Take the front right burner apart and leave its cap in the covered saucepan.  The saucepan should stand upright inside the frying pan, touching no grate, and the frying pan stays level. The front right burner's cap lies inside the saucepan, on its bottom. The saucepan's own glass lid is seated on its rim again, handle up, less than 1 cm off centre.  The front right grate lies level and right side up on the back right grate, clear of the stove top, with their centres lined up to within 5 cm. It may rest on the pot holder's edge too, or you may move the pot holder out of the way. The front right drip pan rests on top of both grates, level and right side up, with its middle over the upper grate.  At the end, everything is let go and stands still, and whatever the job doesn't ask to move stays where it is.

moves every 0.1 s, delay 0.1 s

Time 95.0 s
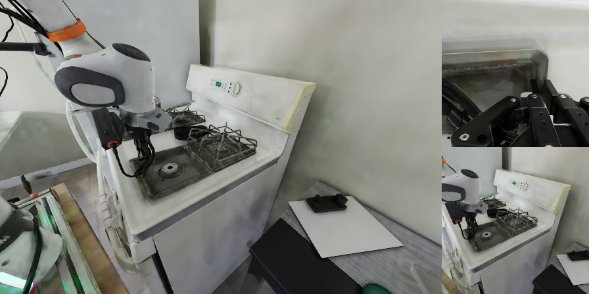C532 R433585365474595519443469577011e405437289

R499481501493499509490
R499481501493500510490
R500481503493500510490
R500485502495501507490
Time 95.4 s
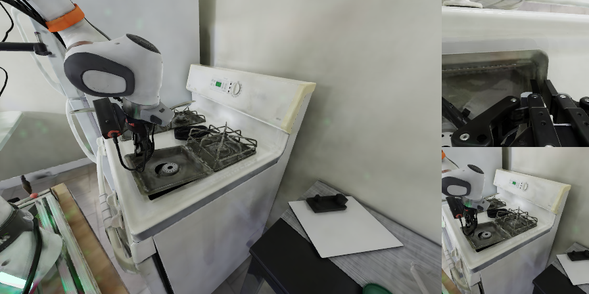C532 R432580363466593513445470578011e404437285

R498489500497501504490
R496494497
R494497496
R495498497
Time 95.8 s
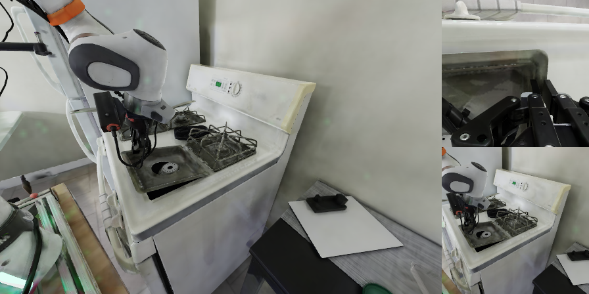C532 R430577362462592510447470579011e403437284

R498502498500500499490
R498505500501500498490
R498508500501500497490
R499510501502500497490
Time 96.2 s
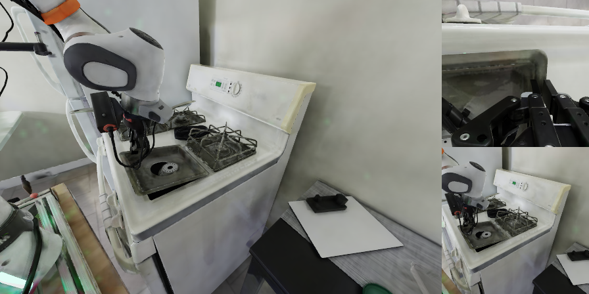C532 R429577361463592510447470579011e402437282

R500511502503500497490
R500512503503500497490
R500510504503500498490
R499507505
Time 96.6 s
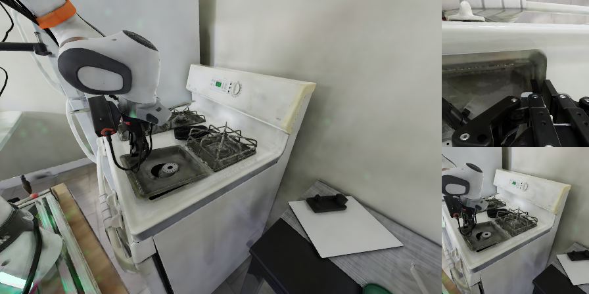C532 R430579361466593511446471579011e402437282

R500505505502500500517
R500505505502500500517
R500505505502500500516
R501504507502500500507
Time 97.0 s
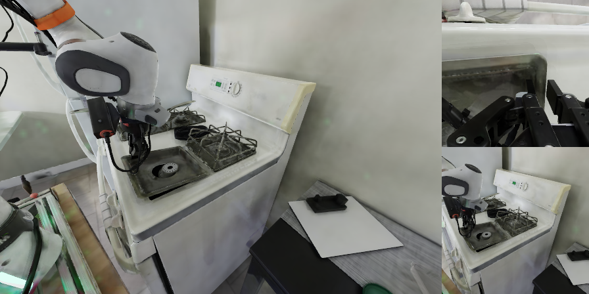C532 R429580360466593511446471579024e402437282

R503502509
R503502509503500499500
R503502509503500499500
R503502509503500499500
R503502509503500499500
R504502509503500499500
R503502508
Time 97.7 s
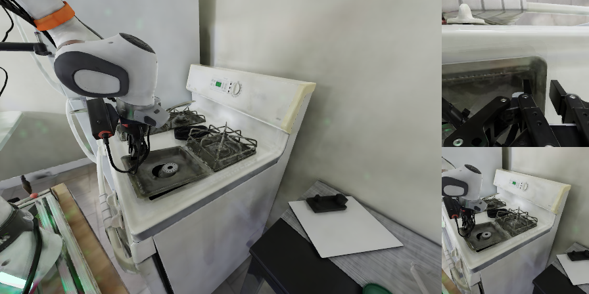C532 R429580360466593512446470579027e402437282

R503503505
R503503503
R503503503
R503503503
R503503503
R503503503
R503503503
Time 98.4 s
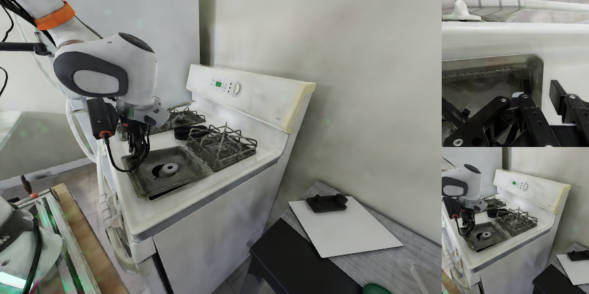C532 R429580361467593513446470579027e402437283

R503503502
R503503501
R503502501
R503501501
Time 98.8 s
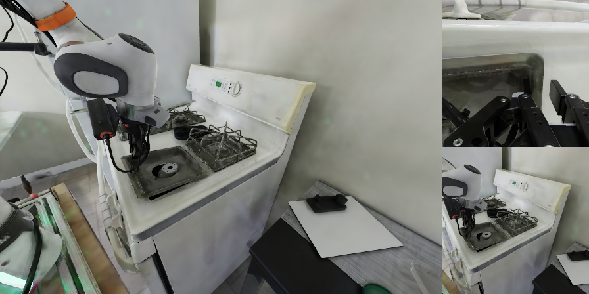C532 R429581362467593513446469578027e403437283

R502501502
R502500502
R502500502
R502500502
R502500501
R502500501
R502500501
R502500501
R501500501
R501500501
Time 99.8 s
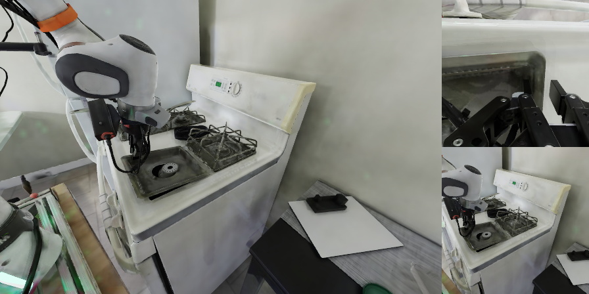C532 R429581362467593513446470578027e403437284

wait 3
R502490499
R504481497
R507475492500497501540
R508470487500494501540
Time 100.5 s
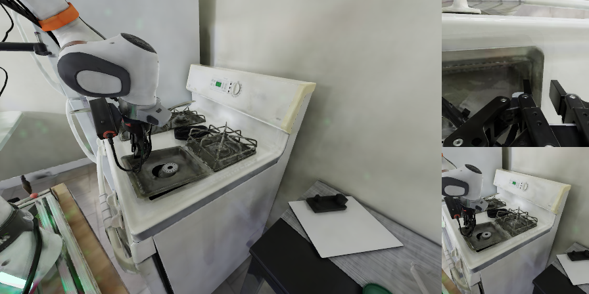C532 R430580363467593514445469578029e403437283

R508474484501488501540
R507479483502481502537
R506486482502477502527
R507490481502474502518
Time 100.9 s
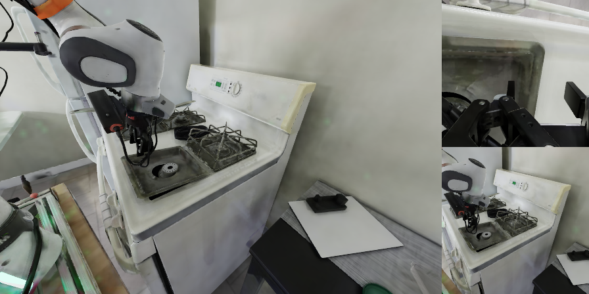C532 R433574361465593512436467569064e402437279

R508493481502473501508
R509495481501473501500
R510497482501473501500
R510498482500472502500
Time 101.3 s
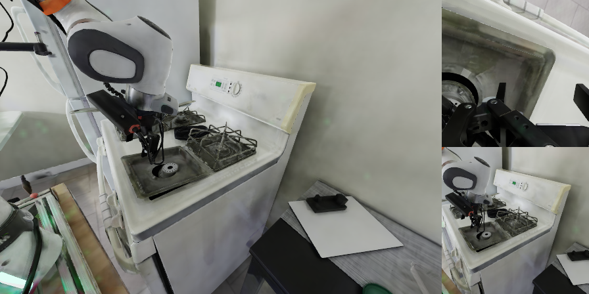C532 R435572358462592508422463552077e402437278

R511499482500472502500
R511499482500472502500
R511499483500472501500
R511498483500472501500
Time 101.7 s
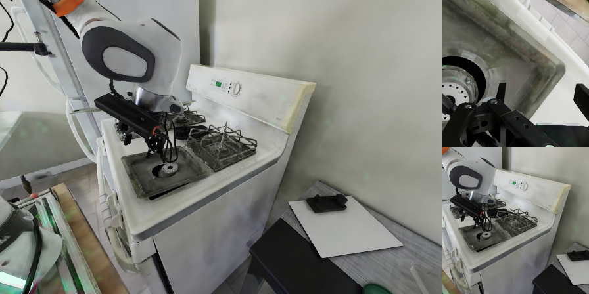C532 R438572354459591500411461524077e405437281

R511498483500472501500
R511497482500472501500
R511497482500472501500
R511497482501472501500
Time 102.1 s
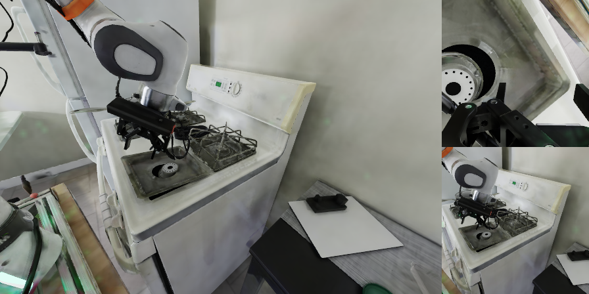C532 R440573351460591492408460498077e406437284

R511497482501472501500
R511496482500472501500
R511496482500472501500
R511496482500472501500
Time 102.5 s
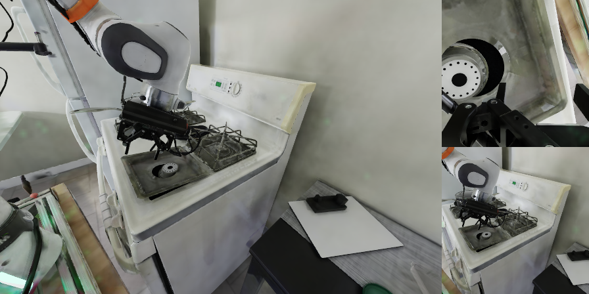C532 R443573347463592485413460471077e407437285

R510499482500474501500
R509502481500475501500
R505505483499482501500
R502507485498489500500
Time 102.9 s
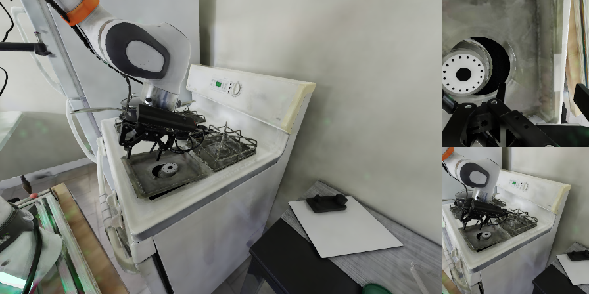C532 R445573344466592480422460451077e407437286

R500508487498494500500
R499508489498497499500
R499509490498498499500
R499510491
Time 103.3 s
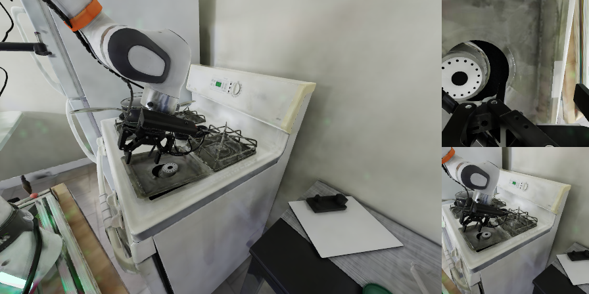C532 R445575342466591477427459445077e408437288

R499509492
R499506493
R500504495
R500502496
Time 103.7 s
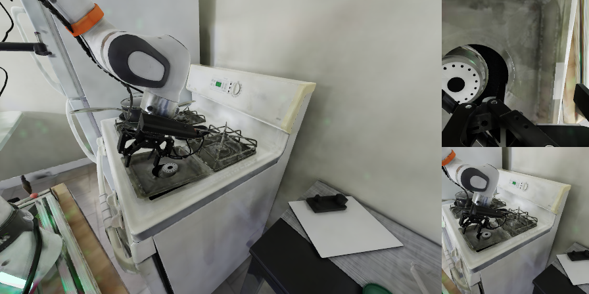C532 R445578341466591475428458445077e409437290

R501501496
R501501496
R501501495
R501501495
R501501495
R501501496
R500501496
R500500496
R501500496
R501500496
R501500496
R501500496
R501500496
R501499496
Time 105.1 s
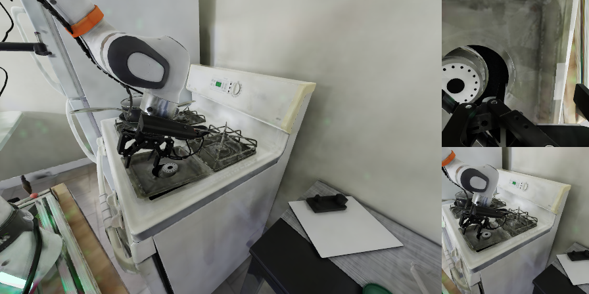C532 R444578341466591475428458445077e409437290

R500499497
R500498499
R500497499
R500497500
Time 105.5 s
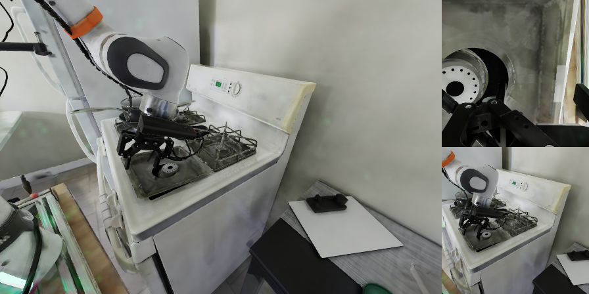C532 R445579340467591475428458445077e409437290

R500497500
R500497500
R500497500
R500497500
R499500497501499499500
R498504494501497498500
R496508493501497499500
R495510494
R496507496
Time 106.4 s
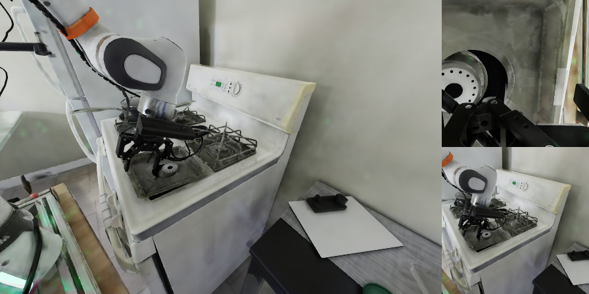C532 R444580339469592475428460443077e408437289

R497507497
R498508498
R498508498
R497510497
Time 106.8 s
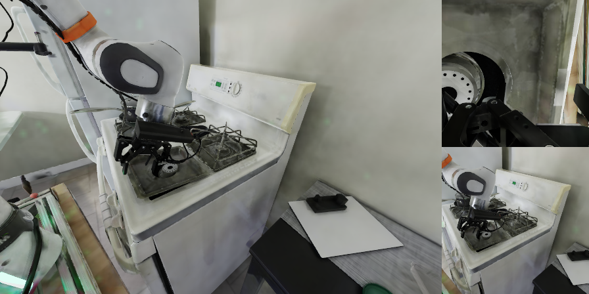C532 R444581338469592475429460442077e408437289

R497511497
R498510498
R499508499
R500506500
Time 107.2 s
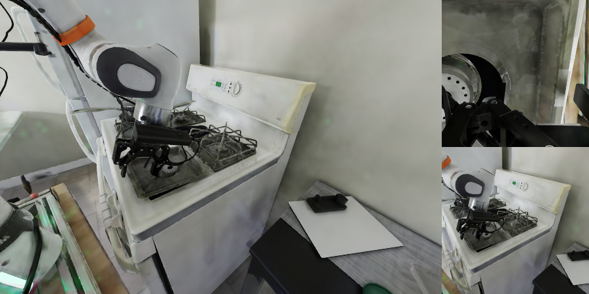C532 R443583337470592475429461442077e409437289

R500505500499500501460
R500505500499500501460
R500504501500500501460
R499503500499500501460
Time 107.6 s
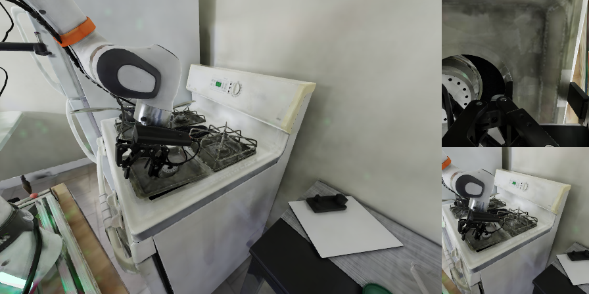C532 R443584338470592476428462442060e409437289

R497503497498500502460
R497505496498500502460
R498504498498500502468
R499502499499500501478
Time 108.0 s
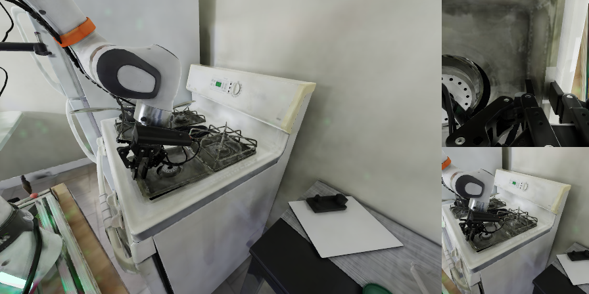C532 R443584337470592475428461442020e409437289

R499502500499500501483
R499502500499500501483
R499502500499500501483
R499502500
R499502500
R499502500
R499502500
R499502500
R499502500
R499502500
R499502500
R499502500
R499502500
R499502500
R499502500
R498498499498500502490
R498493499497500503490
R497489498497500505490
R496486498496500506490
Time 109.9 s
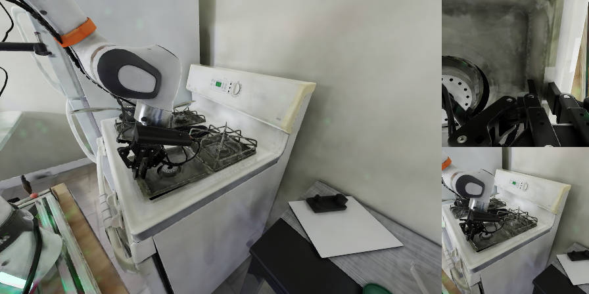C532 R443584337470592475429461442018e409437290

R494486496496500505490
R492487494497500504490
R492490495498500503490
R490491494
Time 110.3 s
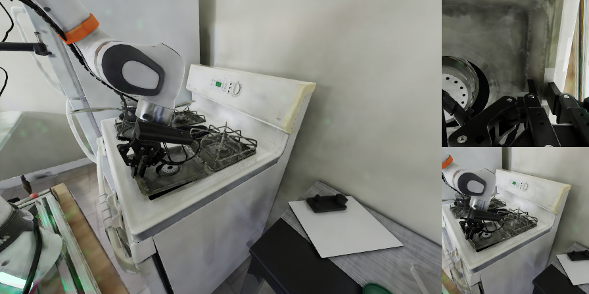C532 R443582337468591473430458443018e409437290

R488492492
R487492492
R488495492500500501490
R488498493501500500490
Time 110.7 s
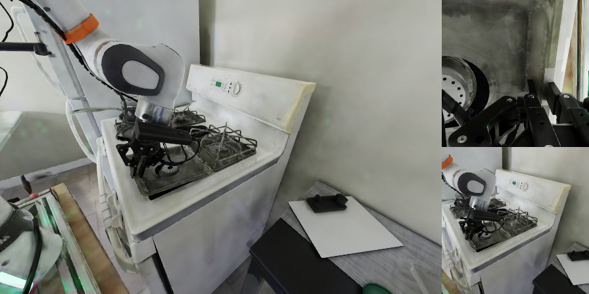C532 R442582336467590472430457443018e409437290

R489499493
R490499494
R492498495
R492498495
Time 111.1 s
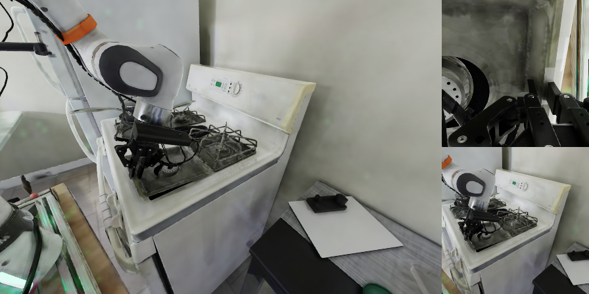C532 R441582336467590473430457443018e409437289

R492497495
R492497495
R492497495
R492497495
R492497495
R492497495
R493497494
R493497494
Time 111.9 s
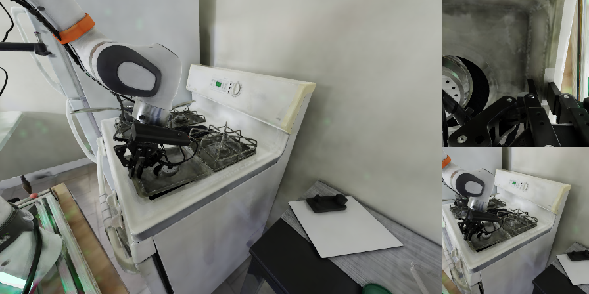C532 R441582336467591474430458442018e408437288

R494498494
R495498494
R496499494
R496499494
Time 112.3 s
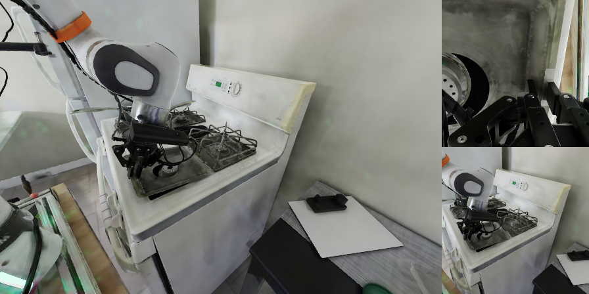C532 R440582336467591474430459442018e408437287

R496499494
R496499494499500500514
R496499494499500500508
R496499494499500500508
R499497497
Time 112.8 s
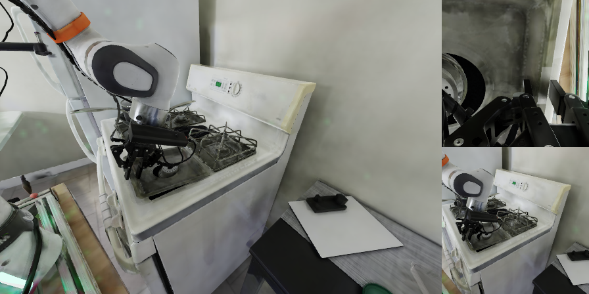C532 R439582335467591474430458442026e408437286

R499497497
R499497497
R499497497
R499497497
R499497497
R499497497
R499492497
R499487497
R501484499499501500540
R504481501499502500540
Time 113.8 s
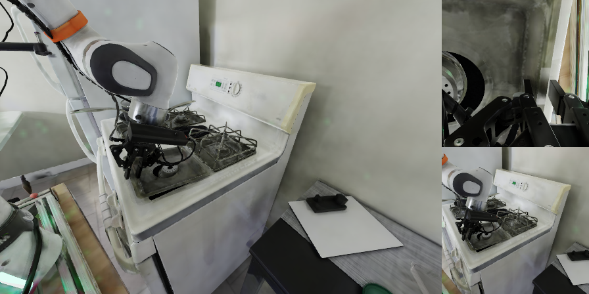C532 R439582335468591474430459441025e407437286

R509486506499503499540
R515490510500504498540
R518494512499504497533
R517495511499503498524
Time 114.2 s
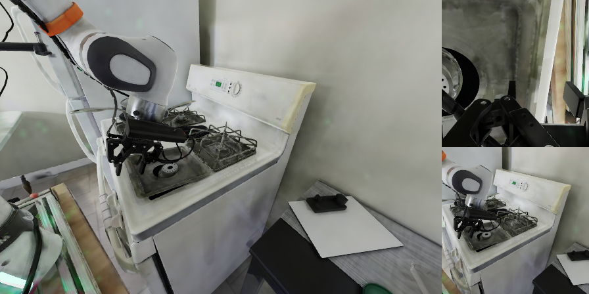C532 R438579335467591474430458442057e406437283

R518497512499503498514
R518498512499503498505
R519500513499504498500
R519501514499504498500
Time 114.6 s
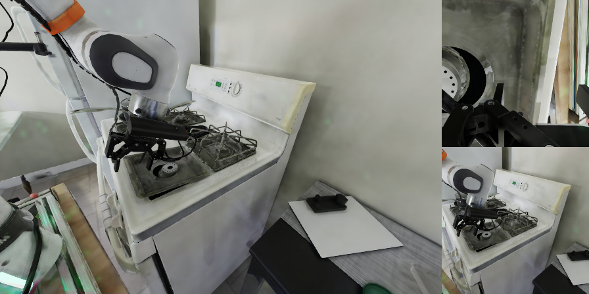C532 R440578337468591475430459442082e407437283

R519501515499504498500
R517501514499504499500
R514501513500504499500
R513501512500503499500
